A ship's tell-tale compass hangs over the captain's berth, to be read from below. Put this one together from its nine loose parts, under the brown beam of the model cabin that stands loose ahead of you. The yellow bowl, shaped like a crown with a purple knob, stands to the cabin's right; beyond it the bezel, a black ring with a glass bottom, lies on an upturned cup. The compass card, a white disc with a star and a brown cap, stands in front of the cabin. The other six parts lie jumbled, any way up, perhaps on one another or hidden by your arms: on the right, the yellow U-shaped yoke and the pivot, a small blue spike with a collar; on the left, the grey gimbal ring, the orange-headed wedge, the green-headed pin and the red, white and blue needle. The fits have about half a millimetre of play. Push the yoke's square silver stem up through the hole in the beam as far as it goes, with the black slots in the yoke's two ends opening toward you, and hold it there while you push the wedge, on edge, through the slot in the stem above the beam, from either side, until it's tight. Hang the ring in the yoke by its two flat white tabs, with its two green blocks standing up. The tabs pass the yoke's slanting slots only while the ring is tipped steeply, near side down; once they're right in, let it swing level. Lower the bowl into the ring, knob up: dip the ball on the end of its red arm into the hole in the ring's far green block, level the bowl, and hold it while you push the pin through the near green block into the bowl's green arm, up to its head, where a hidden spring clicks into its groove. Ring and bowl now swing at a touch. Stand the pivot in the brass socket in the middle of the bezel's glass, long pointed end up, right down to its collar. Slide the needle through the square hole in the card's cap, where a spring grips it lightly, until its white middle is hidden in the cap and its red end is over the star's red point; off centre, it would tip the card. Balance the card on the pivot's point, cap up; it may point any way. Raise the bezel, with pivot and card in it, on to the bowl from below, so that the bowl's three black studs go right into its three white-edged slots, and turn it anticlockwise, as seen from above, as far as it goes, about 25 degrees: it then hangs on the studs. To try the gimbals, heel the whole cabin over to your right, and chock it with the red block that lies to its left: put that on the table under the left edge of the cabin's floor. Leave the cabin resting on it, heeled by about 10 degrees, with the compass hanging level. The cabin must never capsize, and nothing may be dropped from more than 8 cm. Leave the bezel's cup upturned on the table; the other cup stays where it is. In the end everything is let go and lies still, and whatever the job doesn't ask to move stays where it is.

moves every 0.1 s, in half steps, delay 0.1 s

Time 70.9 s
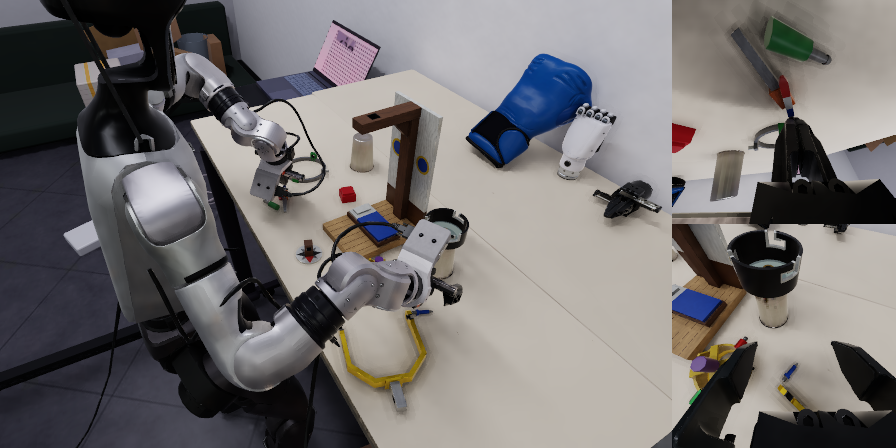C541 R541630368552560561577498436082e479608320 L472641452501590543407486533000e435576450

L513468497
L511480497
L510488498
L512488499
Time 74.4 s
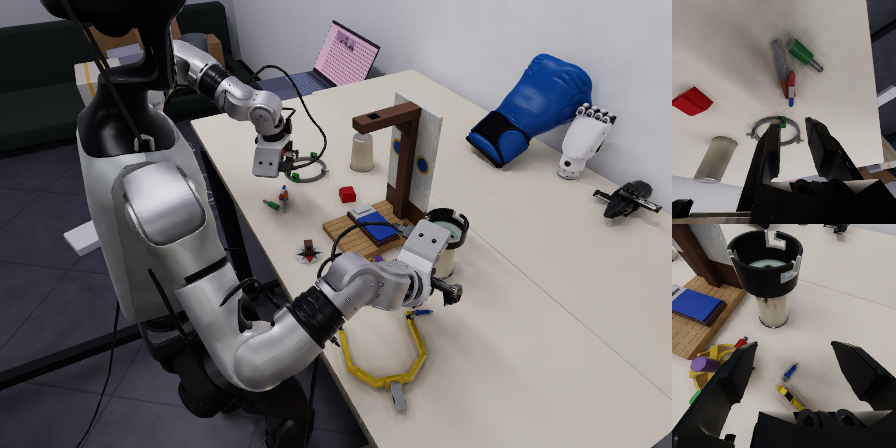C541 R541630368552560561577498436082e479608320 L473635449502597522401498517026e430572451

L498544513502498505500
L498532513
L500522513
L500512509
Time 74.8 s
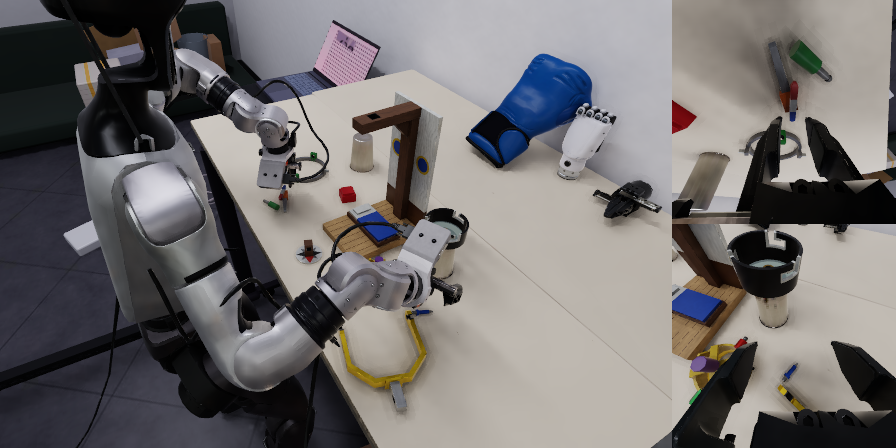C541 R541630368552560561577498436082e479608320 L472641450499598522401496515026e432575451

L500506504
L500502504502502501474
L500502504502502501474
L498502504502502501487
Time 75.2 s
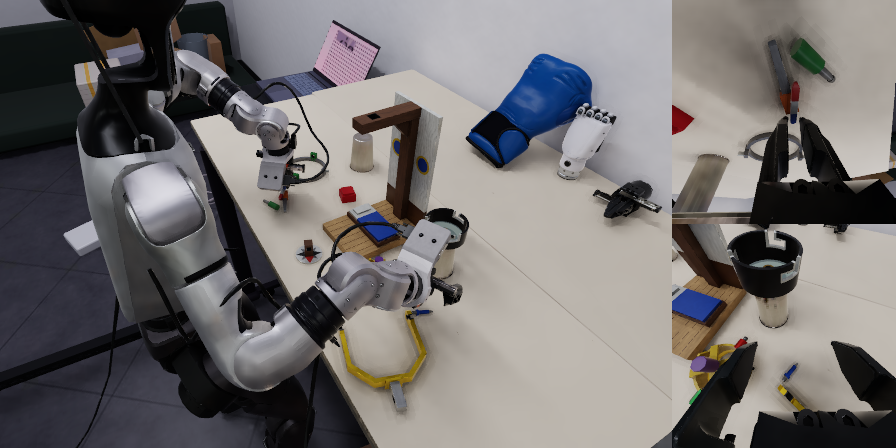C541 R541630368552560561577498436082e479608320 L472642450499598522401496516009e432575451

L499500502502502501494
L499500502502500501494
L498500504502500501494
L499488502
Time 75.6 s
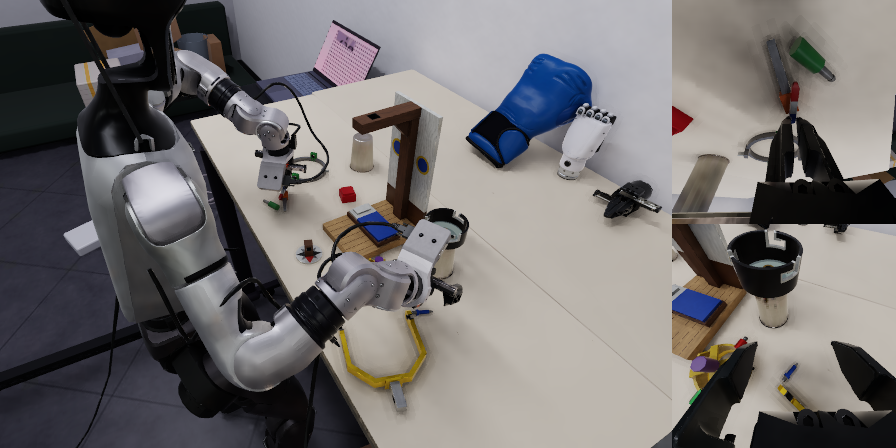C541 R541630368552560561577498436082e479608320 L472642450499597522401496516006e432575451

L501474503
L501464503
L507456499
L509466496
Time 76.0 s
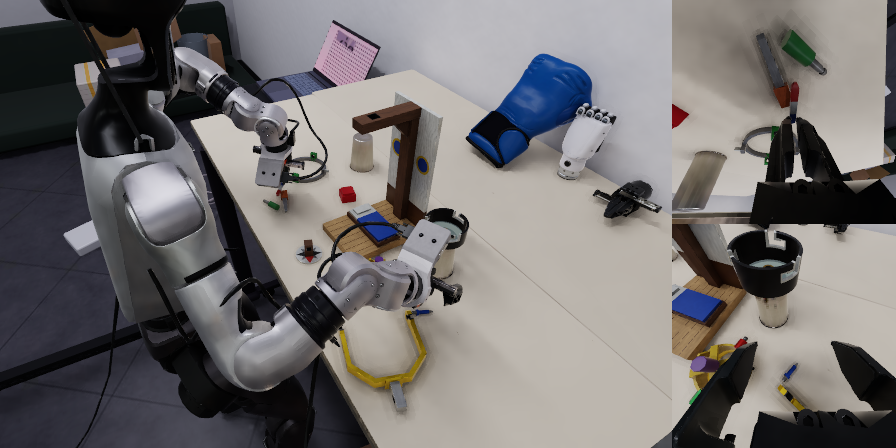C541 R541630368552560561577498436082e479608320 L471639451497597524401493516006e432574451

L511478497
L511486497
L512488499
L512488499
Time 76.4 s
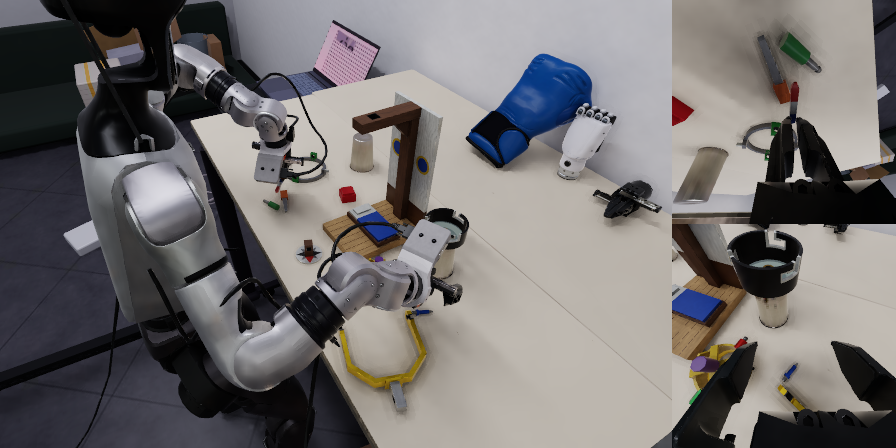C541 R541630368552560561577498436082e479608320 L471637451497597523402493516006e431573451

L512488499
L509490500
L504494500
hold
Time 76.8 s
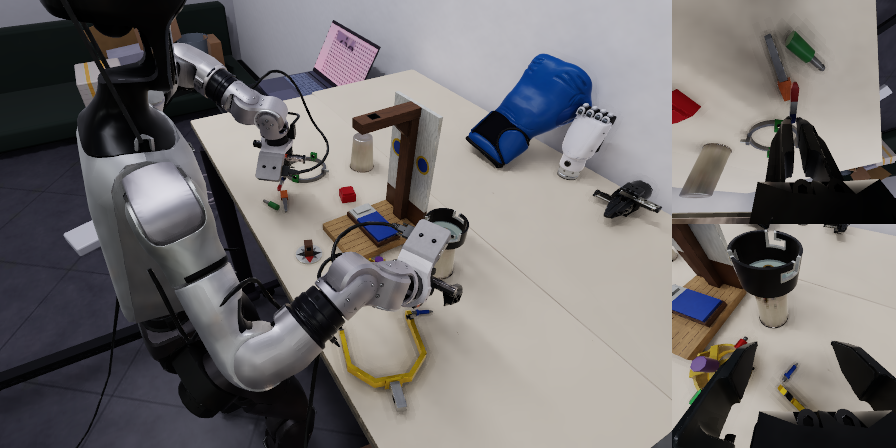C541 R541630368552560561577498436082e479608320 L472636451499597523401495516006e431572451

hold
hold
L513500484499484497494
L525502468499468497494
L533504456498456495494
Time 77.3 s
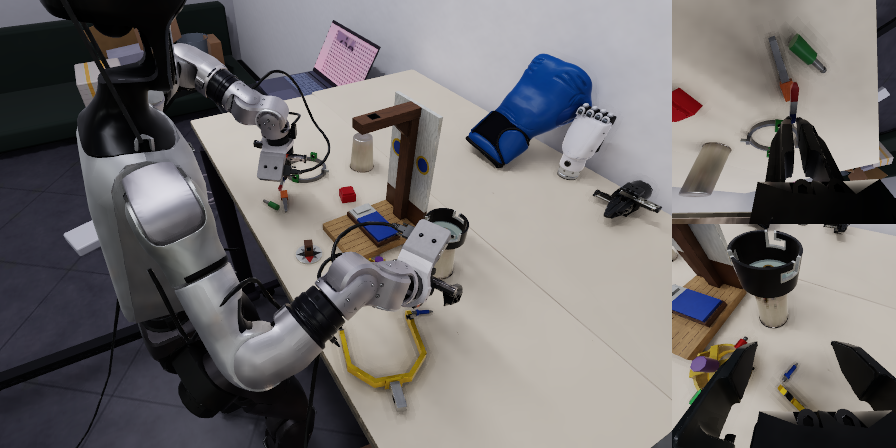C541 R541630368552560561577498436082e479608320 L473636449498597523401496511006e433573451

L533502461498452495494
L533502463498450495494
L534502464500450496494
L523518478502464496494
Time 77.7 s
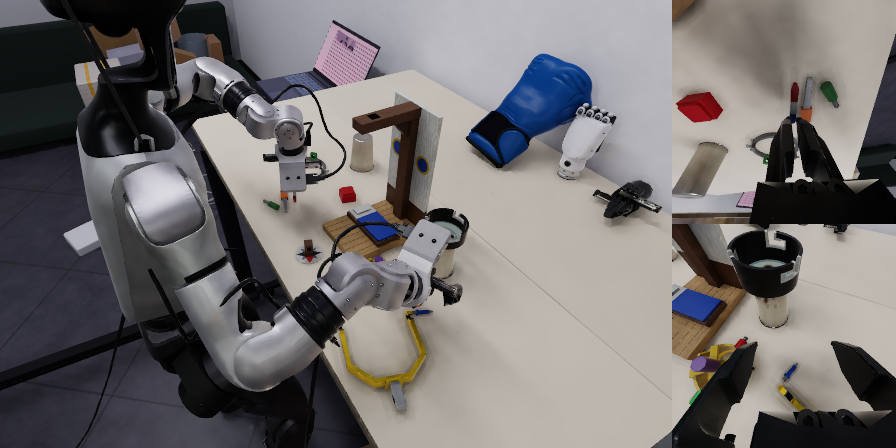C541 R541630368552560561577498436082e479608320 L480637439495598519402498483006e444578447

L513532493501478498494
L503536504501490498494
L496536500
L494524499e504506497
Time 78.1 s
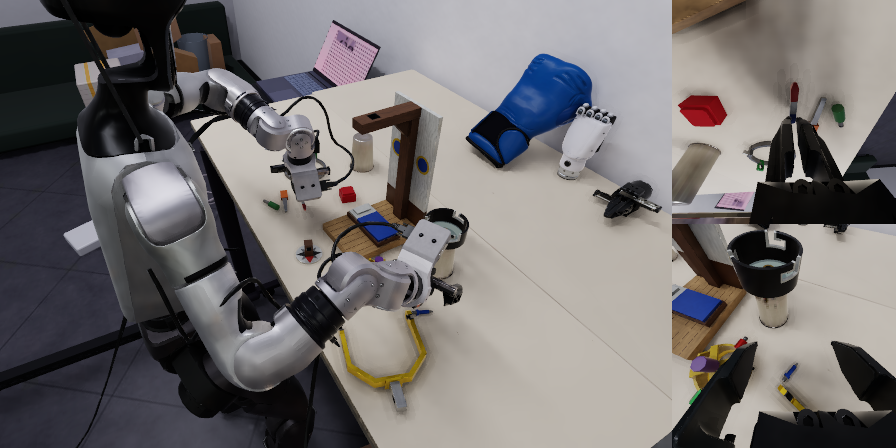C541 R541630368552560561577498436082e479608320 L482641438495598519404500473006e448582444

L494516499e504500497
L489512499500500504516
L499502502502500501516
L499500502502500501512
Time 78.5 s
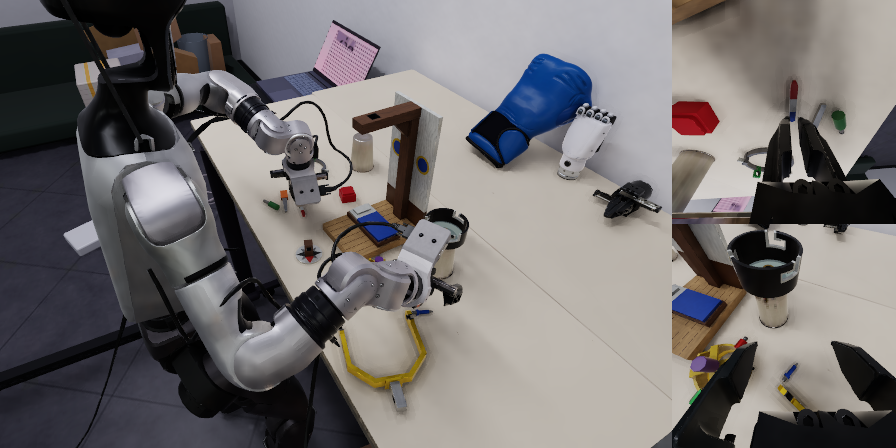C541 R541630368552560561577498436082e479608320 L482643438494598518404499473019e448582444

L501502503
L500502500
hold
hold
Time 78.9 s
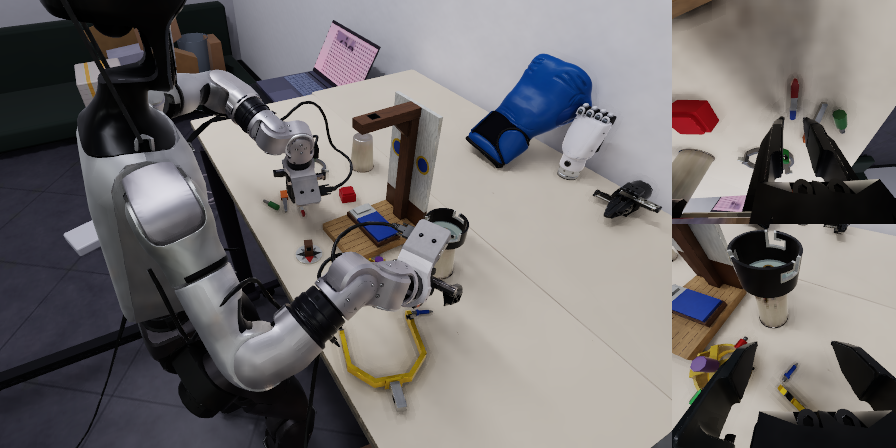C541 R541630368552560561577498436082e479608320 L482643438494598519404499473021e448582444

L502482496
L502464496
L499454493
L496454495
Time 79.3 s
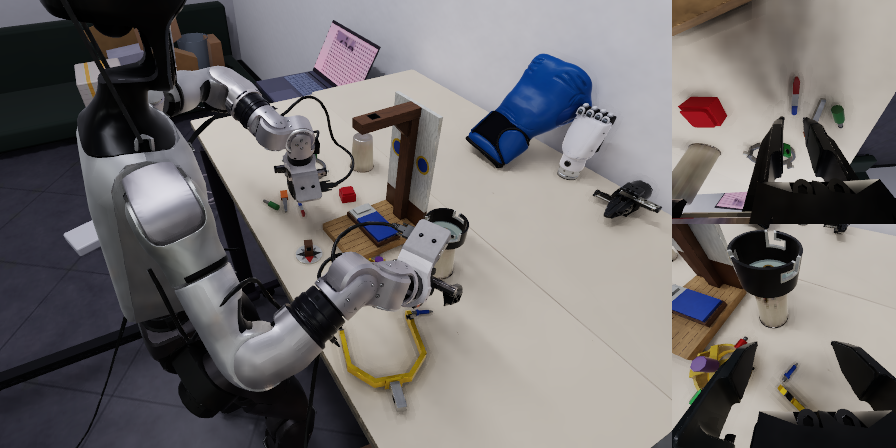C541 R541630368552560561577498436082e479608320 L482638438495598520404500473021e449579444

L498470495
L498486499
hold
hold
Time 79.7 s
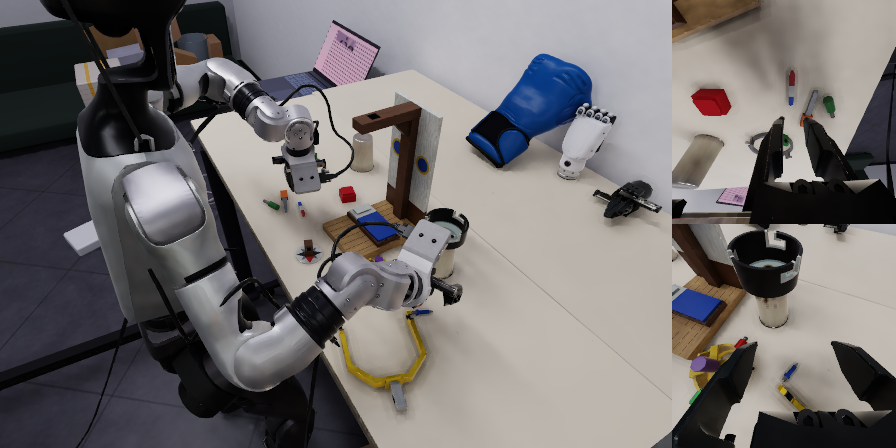C541 R541630368552560561577498436082e479608320 L482635437494598520404499473021e448576445

hold
L486498515492504498515
L473498527487510495515
L467502526484512496508
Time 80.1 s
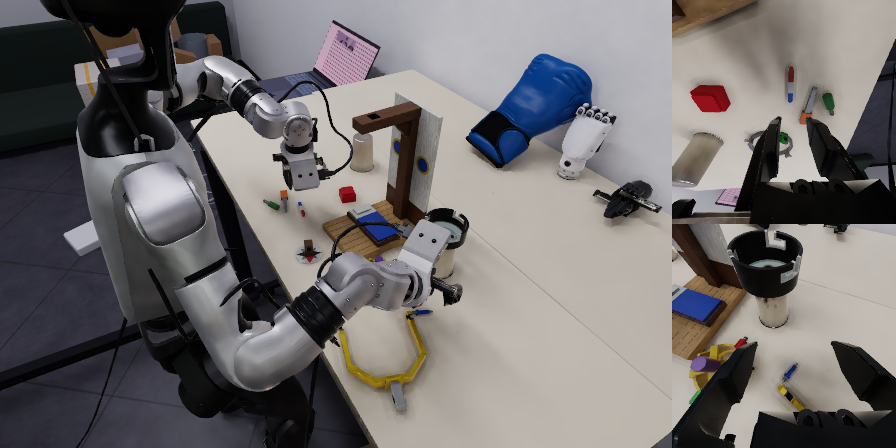C541 R541630368552560561577498436082e479608320 L481634440495598518404500473031e446576446

L475510505486512502500
L480508503488510501500
L478510507488508501500
L476510512490506502500
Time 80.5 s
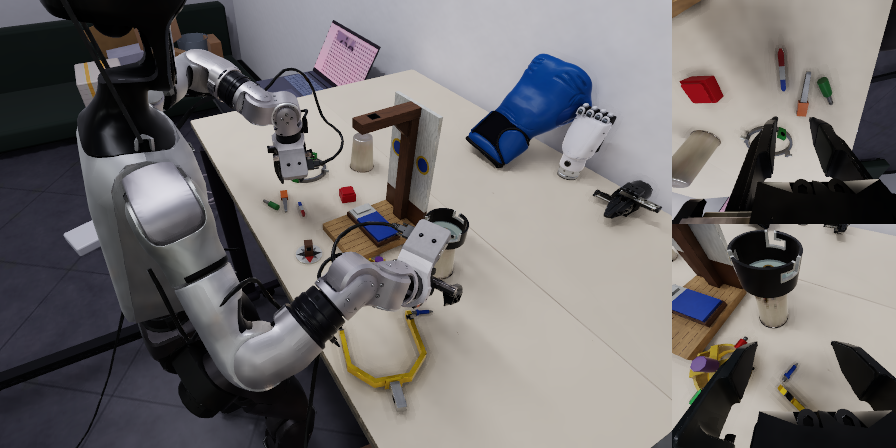C541 R541630368552560561577498436082e479608320 L477633443498599512402501479035e438574450

L479510505490506502500
L481508506490504502500
L478510507492504503500
L480510508492504503500
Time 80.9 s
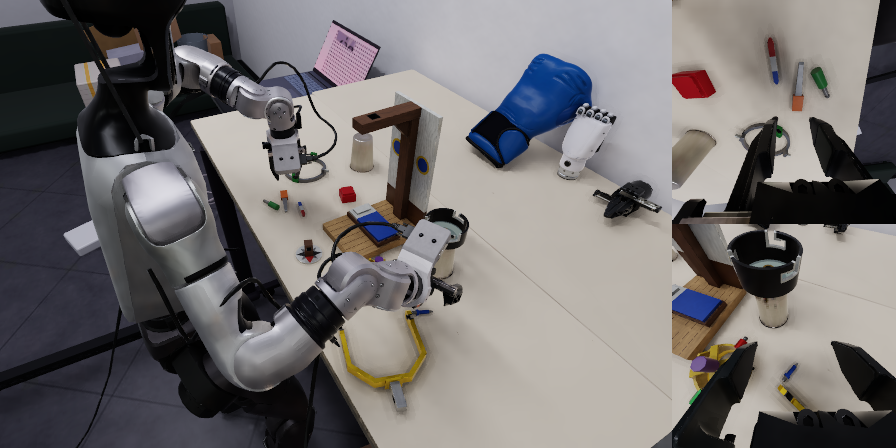C541 R541630368552560561577498436082e479608320 L475633446499600508401500483035e433573451

L481510506492502503500
L485510503495500502500
L489510499
L489510499
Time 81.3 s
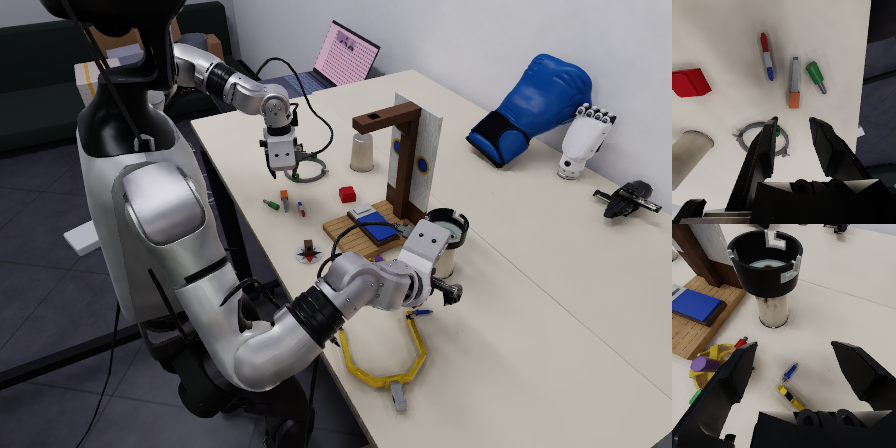C541 R541630368552560561577498436082e479608320 L473633447500600506401501485035e431572451

L489510499
L489510499
L494506499
L496504500
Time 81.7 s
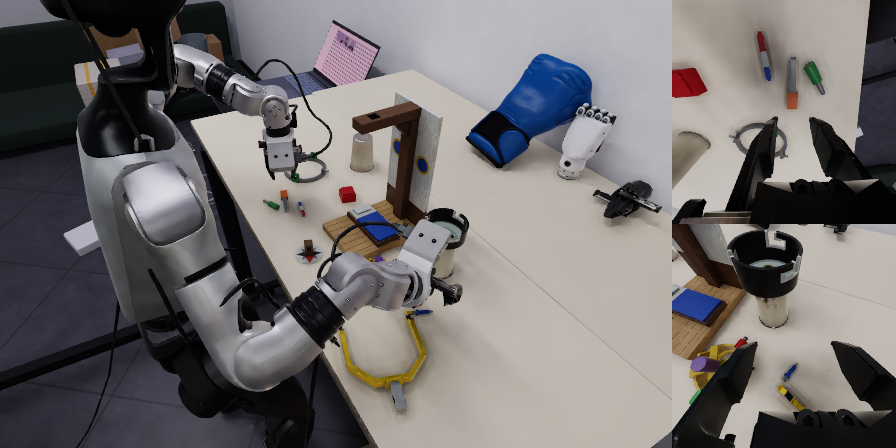C541 R541630368552560561577498436082e479608320 L473634447499600505401500484035e430573451

hold
hold
hold
hold
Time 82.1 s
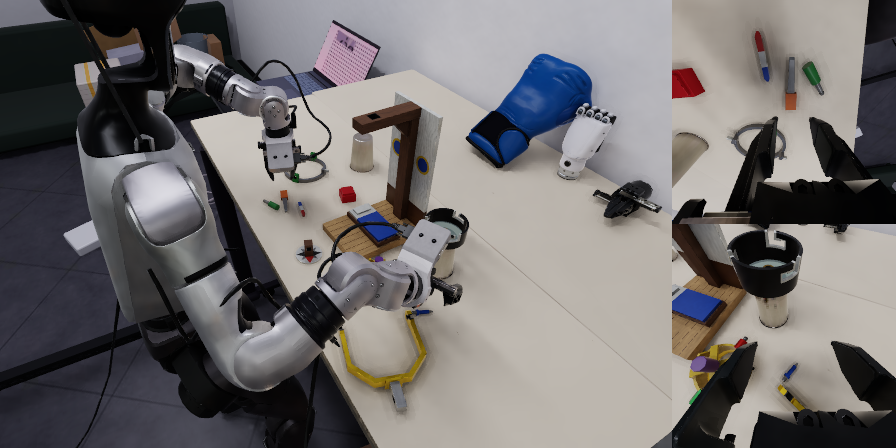C541 R541630368552560561577498436082e479608320 L472634447499600505401499484035e430573451

L500518500497502496500
L501536503496502494500
L502530501496502494500
L504526502
L503528499
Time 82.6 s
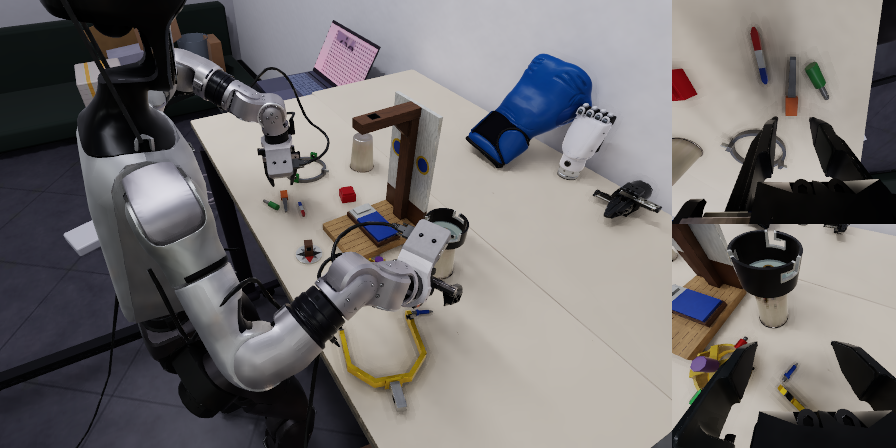C541 R541630368552560561577498436082e479608320 L472639447502600503401502484035e429575451

L500528500
L499524502
L499520502
L499514502
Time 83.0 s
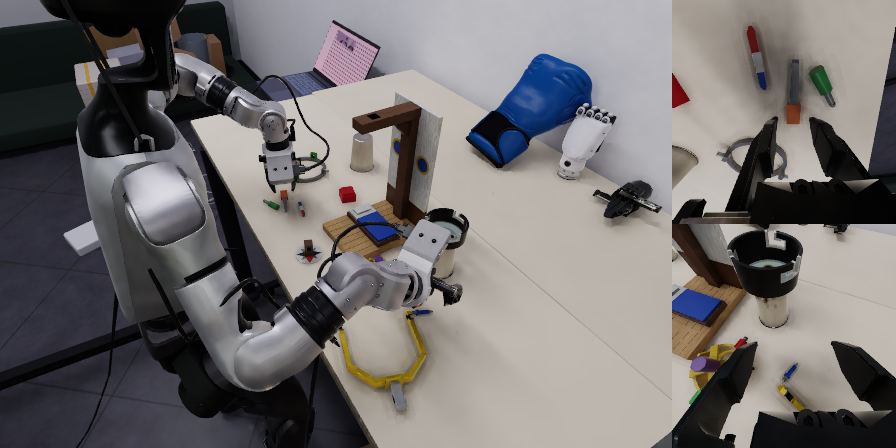C541 R541630368552560561577498436082e479608320 L472643447502600502401502484035e430577451

L500508500
L500504500502502501464
L498504499502502501464
L498504499502502501479
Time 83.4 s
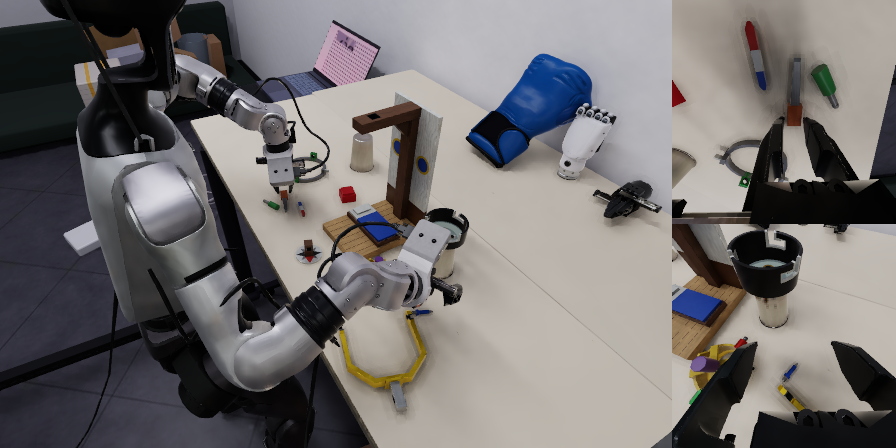C541 R541630368552560561577498436082e479608320 L473644447502600502401503484018e430577451

L498504499502502501485
L498504499502502501485
L498504499501500503485
L498492499
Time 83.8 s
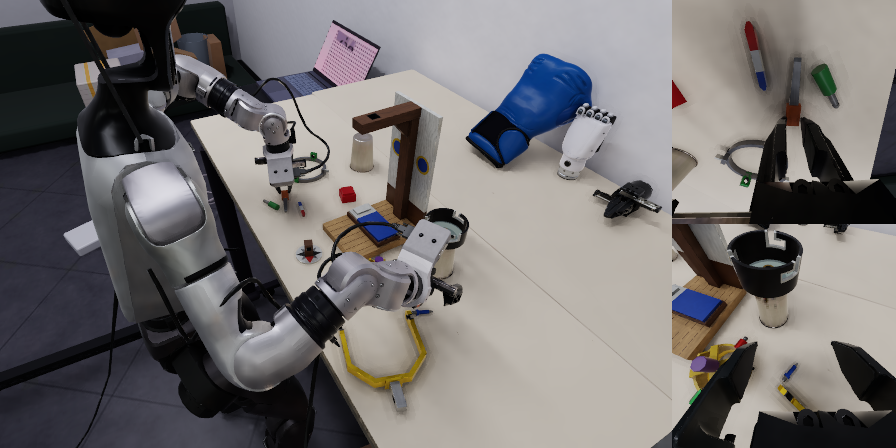C541 R541630368552560561577498436082e479608320 L473644447502600503401503485015e430577451

L498478499
L499480497
L506482501
L511486501
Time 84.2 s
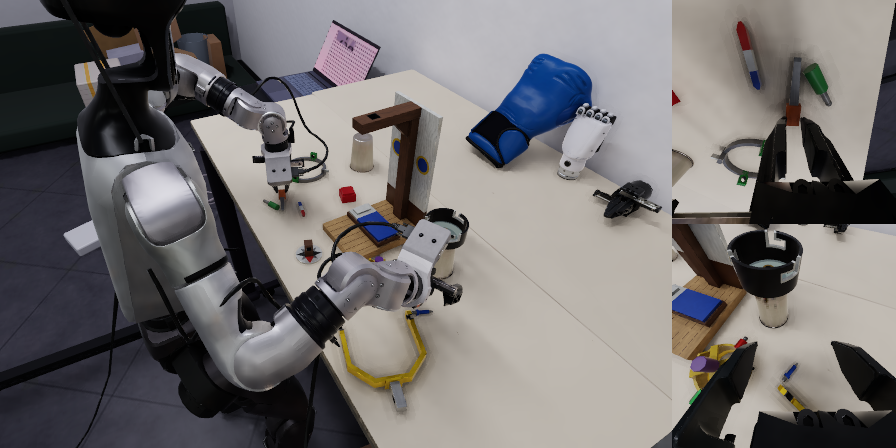C541 R541630368552560561577498436082e479608320 L471643447500600503401500485015e430577451

L511486501
L511486501
L511486501
L508490502
L506494501
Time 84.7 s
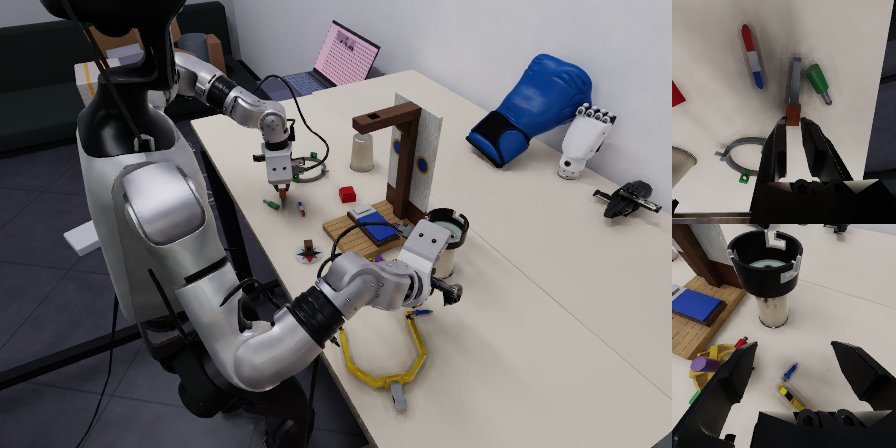C541 R541630368552560561577498436082e479608320 L472642447500600503401501485015e430576451

L504496502
hold
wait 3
L498500499500486500490
L495500497500472500490
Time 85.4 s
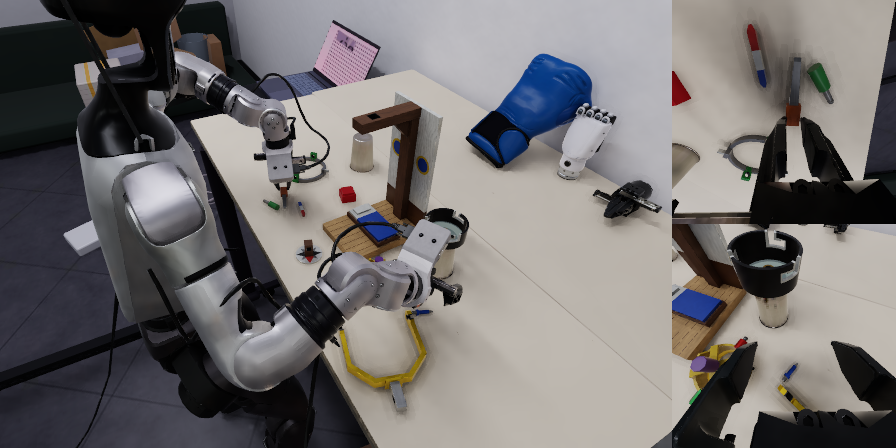C541 R541630368552560561577498436082e479608320 L472641447501600503401502484015e430576451

L492502494499462502490
L489504490498460504490
L486506493500458504490
L483508494499458506490
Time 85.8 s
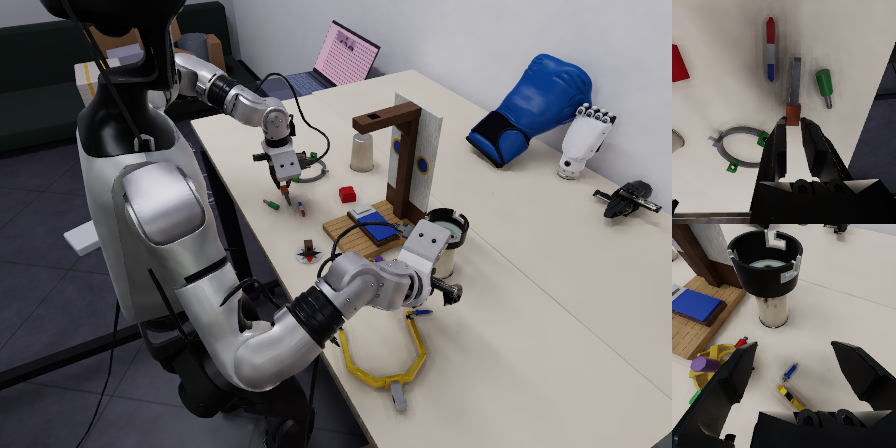C541 R541630368552560561577498436082e479608320 L472640447501600504408503460015e431577451

L482510491497458505490
L482510491497458505490
L484516492497470505490
L487524495498484504490
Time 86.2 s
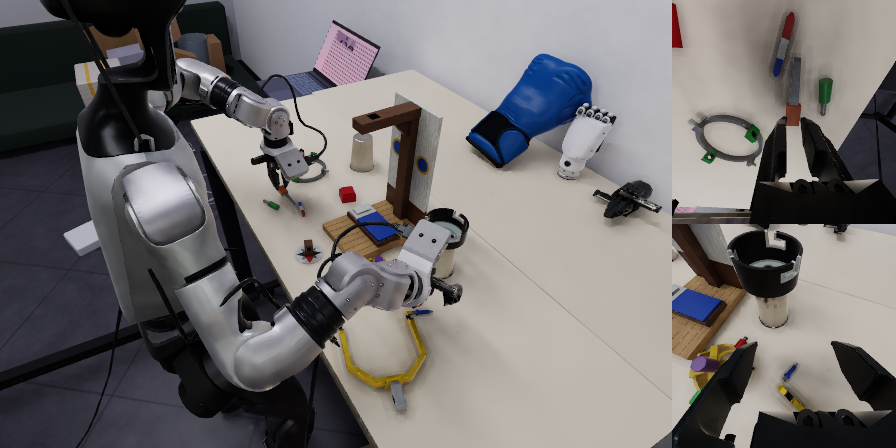C541 R541630368552560561577498436082e479608320 L471640446499600504419501442015e433579451

L488522496498494504490
L490516497
L491510495498498504514
L491510495498498504508
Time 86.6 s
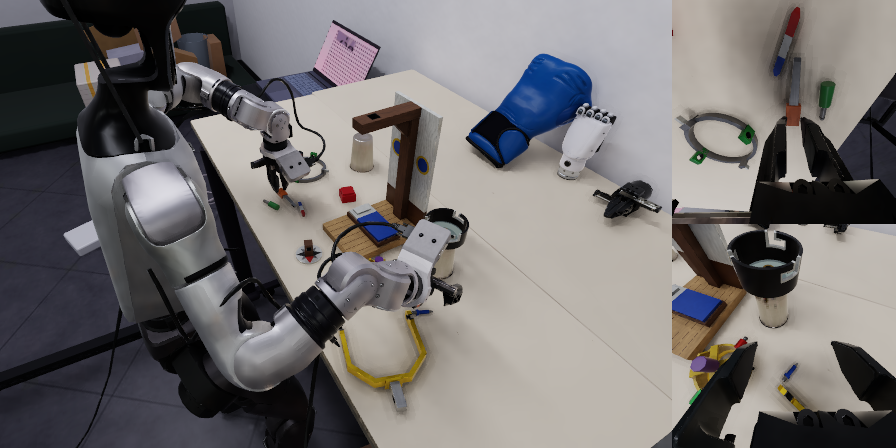C541 R541630368552560561577498436082e479608320 L470642446499600503422501438016e433580450

L491510495498500504505
L491510495
L493508496
L495506497
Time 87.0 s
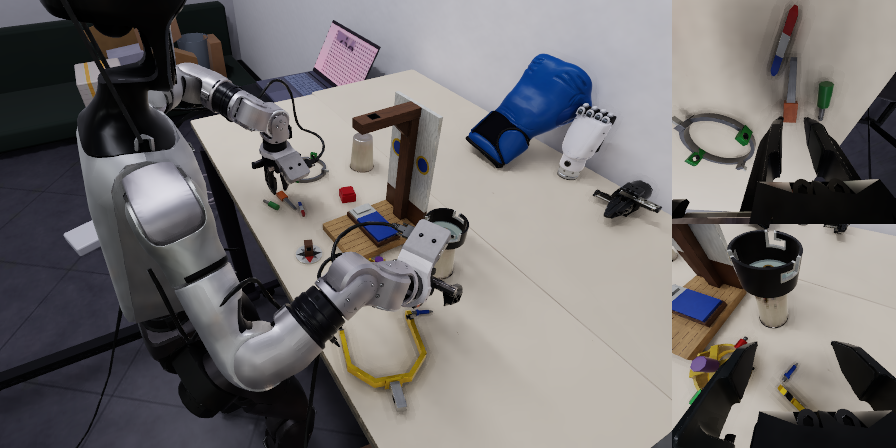C541 R541630368552560561577498436082e479608320 L469642446498600503422500438023e432581450

L496504498490500493500
L499504497479502485500
L505500496470502476500
L512498495467504472500
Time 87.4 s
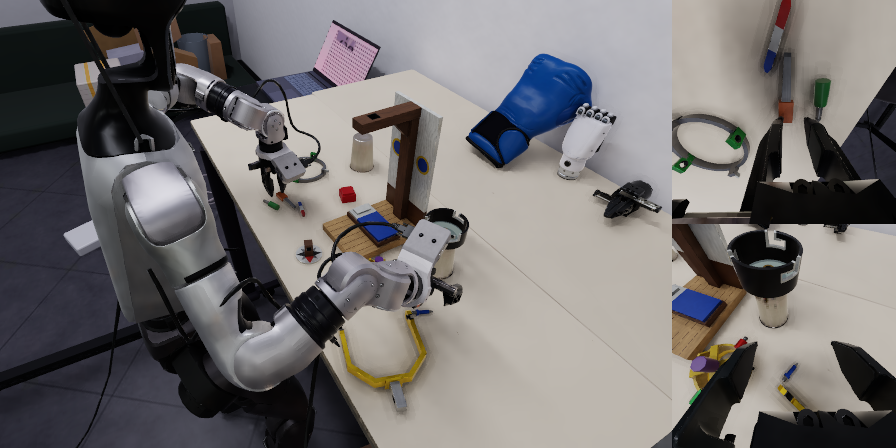C541 R541630368552560561577498436082e479608320 L468644446504600493422498438023e427581451

L513498493465504471500
L512498490465504471500
L512500490465504471500
L510500489466504474500
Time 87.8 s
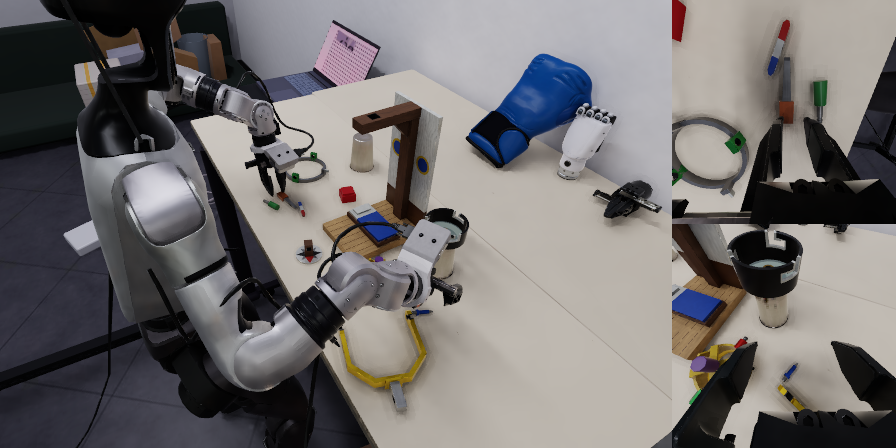C541 R541630368552560561577498436082e479608320 L469644446517596476421499439022e420580451

L507500490466504474500
L505502491465502476500
L500502491465502476500
L501502494465502476500
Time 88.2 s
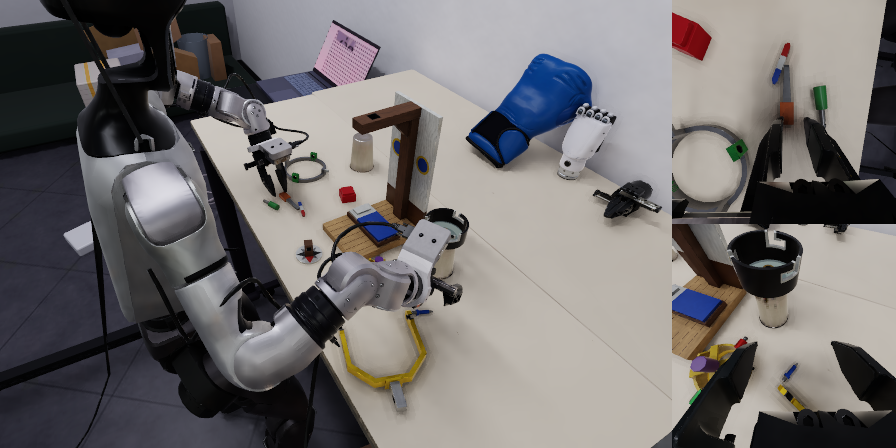C541 R541630368552560561577498436082e479608320 L470644445531586459420500440022e417582450

L499504493464502477500
L498504495464502477500
L495504497478500486500
L491504500489498495500
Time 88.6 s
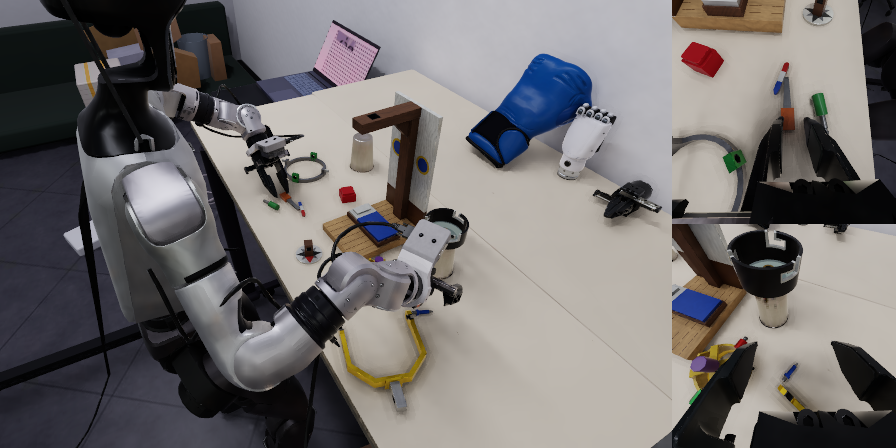C541 R541630368552560561577498436082e479608320 L472643444543568441418501442022e417588449

L489506499496498503477
L491506500495498504477
L491506500497500505490
L493506501
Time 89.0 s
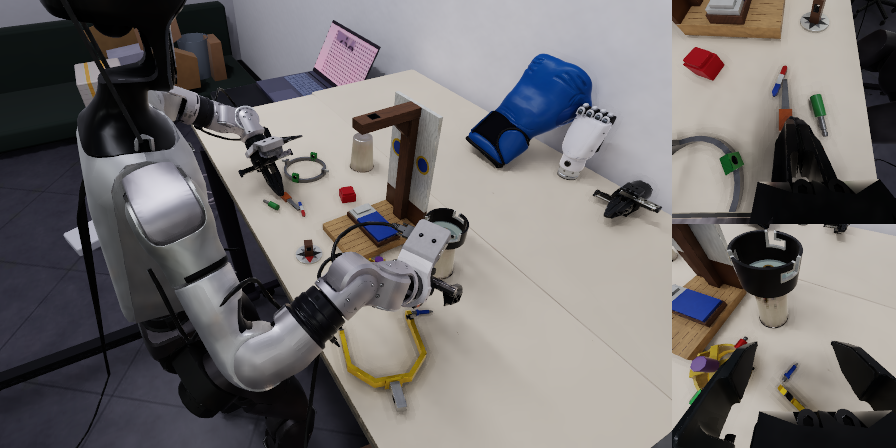C541 R541630368552560561577498436082e479608320 L471643444543567440418501442000e417589449

L493506501
L493506501
L493492501
L493480501
L496470500
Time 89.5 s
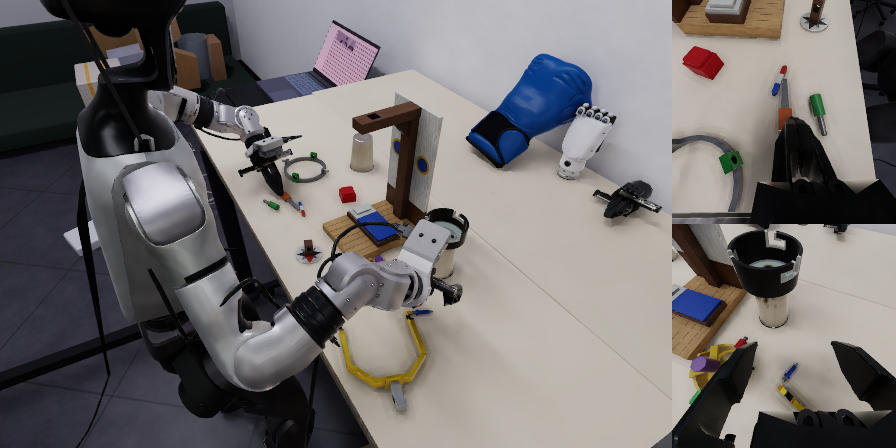C541 R541630368552560561577498436082e479608320 L470643444541569440419499442000e417588449

L501460498
L504470497
L504480500
L506490501
